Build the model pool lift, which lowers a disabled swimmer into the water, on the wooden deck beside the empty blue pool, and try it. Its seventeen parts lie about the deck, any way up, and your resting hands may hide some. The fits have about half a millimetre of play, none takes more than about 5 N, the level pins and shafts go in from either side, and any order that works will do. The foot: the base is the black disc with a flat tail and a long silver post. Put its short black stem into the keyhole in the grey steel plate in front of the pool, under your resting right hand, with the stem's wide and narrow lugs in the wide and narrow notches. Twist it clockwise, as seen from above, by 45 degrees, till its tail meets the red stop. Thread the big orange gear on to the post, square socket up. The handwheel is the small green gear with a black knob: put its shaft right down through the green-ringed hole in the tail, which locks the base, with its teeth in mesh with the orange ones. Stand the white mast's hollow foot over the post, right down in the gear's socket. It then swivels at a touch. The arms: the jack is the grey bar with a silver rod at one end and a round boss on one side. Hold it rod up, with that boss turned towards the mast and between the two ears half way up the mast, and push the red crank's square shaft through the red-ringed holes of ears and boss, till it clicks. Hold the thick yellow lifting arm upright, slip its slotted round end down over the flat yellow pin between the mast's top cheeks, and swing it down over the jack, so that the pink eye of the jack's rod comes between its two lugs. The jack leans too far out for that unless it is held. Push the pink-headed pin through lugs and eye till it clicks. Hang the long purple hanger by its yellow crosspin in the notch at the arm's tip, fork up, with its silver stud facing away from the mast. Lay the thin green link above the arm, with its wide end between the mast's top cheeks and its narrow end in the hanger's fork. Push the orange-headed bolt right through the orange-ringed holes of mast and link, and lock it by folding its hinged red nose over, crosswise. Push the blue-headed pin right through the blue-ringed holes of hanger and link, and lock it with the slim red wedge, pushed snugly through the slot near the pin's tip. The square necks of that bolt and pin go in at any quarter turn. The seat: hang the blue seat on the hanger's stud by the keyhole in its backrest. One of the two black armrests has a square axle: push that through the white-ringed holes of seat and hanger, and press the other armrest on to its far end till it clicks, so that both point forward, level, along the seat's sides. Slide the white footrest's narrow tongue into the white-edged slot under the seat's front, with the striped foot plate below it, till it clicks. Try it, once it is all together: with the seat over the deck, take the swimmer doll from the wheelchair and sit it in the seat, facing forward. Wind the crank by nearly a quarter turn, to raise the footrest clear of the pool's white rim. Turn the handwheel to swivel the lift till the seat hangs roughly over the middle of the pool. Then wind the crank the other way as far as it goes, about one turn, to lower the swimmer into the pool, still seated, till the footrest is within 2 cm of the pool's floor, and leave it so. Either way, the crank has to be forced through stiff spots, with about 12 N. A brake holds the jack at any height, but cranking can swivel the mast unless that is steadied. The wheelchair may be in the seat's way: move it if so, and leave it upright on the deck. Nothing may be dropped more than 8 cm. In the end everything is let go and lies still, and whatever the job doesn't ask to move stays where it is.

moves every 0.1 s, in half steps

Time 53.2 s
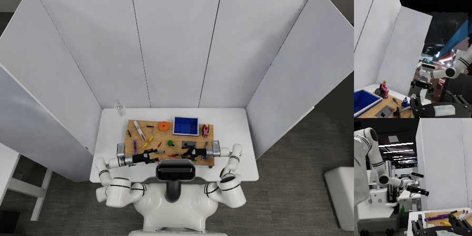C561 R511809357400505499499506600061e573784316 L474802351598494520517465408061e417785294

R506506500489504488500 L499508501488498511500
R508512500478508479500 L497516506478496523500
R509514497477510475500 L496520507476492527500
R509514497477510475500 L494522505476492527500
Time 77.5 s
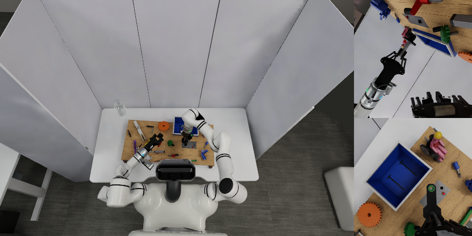C561 R518829390496600502564504424012e556749349 L478816391567495574440557557015e420786288

R510530502497494494490
R511530500499496493490
R507522502500496494490
R506514500499496496490
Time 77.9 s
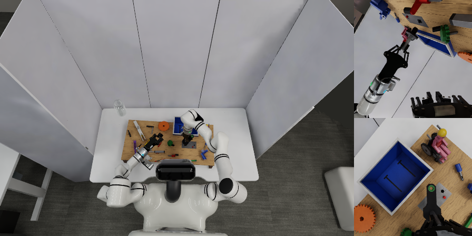C561 R519834390499600501567501425012e553750349 L478816391567495574441557557015e419786289

R506512500
R503512500
R503512500
R504512502
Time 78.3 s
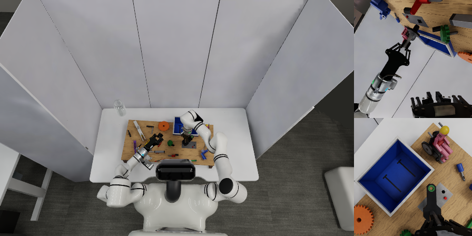C561 R519837390500600500567501426012e552750348 L478816391567495574441557557015e419786289

R504512502
R503512500
R503508500
R506504500 Le490496504
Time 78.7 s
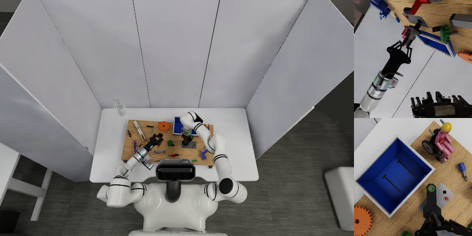C561 R519838390500600500567501426012e551751348 L478816391567495574440557557015e419786289

R506500500 Le490496504
R506500500
R504500502
R504500502
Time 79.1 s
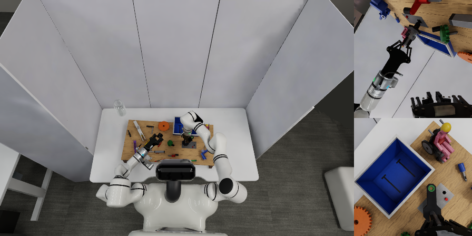C561 R520839390500600500567500426012e552751348 L478816391567495574440557557015e418786289

hold
hold
hold
hold
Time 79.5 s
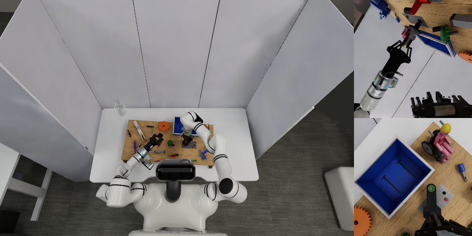C561 R520839390500600500567500426012e551751348 L478816391567495574441557557015e418786289

R501504499
R501510499
R499512499
R499512499
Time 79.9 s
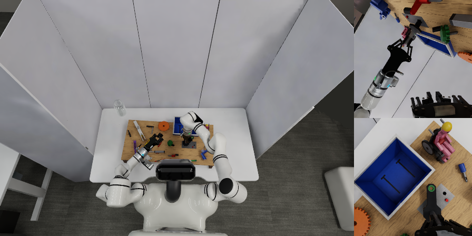C561 R520840390500600500567500426012e551751348 L478816391567495574440557557015e418786289

R499512499
R500512500
R501514499
R500512500
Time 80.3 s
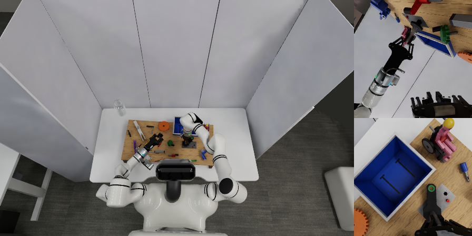C561 R520842390500600500567500426012e550752347 L478816391567495574440557557015e418786289

R500512500
R500512500
R500512500
R500510500
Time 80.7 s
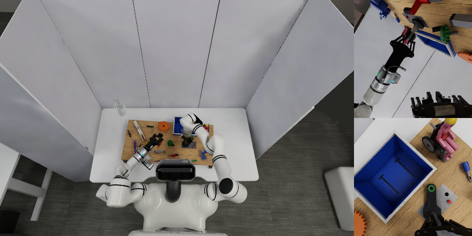C561 R520844390500600500567500426012e550753347 L478816391567495574440557557015e418786289

R500510500
R500512500
R500508500
hold
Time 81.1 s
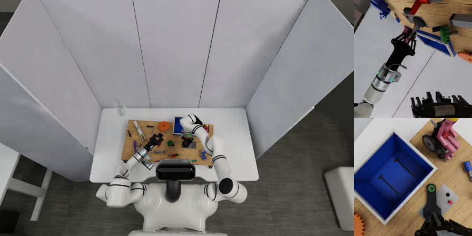C561 R520846390500600500567500426012e549753347 L478816391567495574440557557015e418786289

hold
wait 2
R500502500500514500490
R500502500500530500490
R500502500500536500490
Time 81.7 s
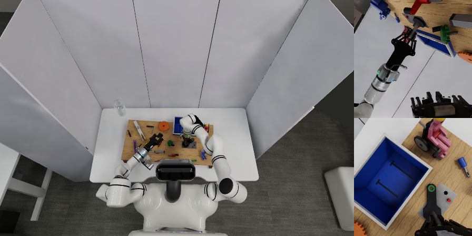C561 R520846390500600500556500417012e549753347 L478816391567495574440557557015e418786289

R500502500501536501490
R500502500501534501490
R501502501500534500490
R500502500500536500490
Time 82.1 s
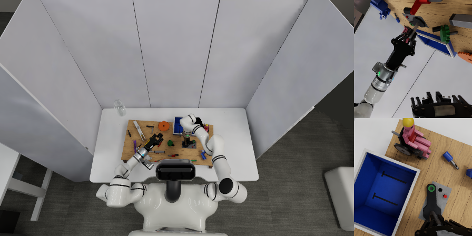C561 R520846390500600500532500405012e549754347 L478816391567495574440557557015e418786289

R500502500500536500490
R500502500500534500490
R500502500500536500490
R500502500501536501490
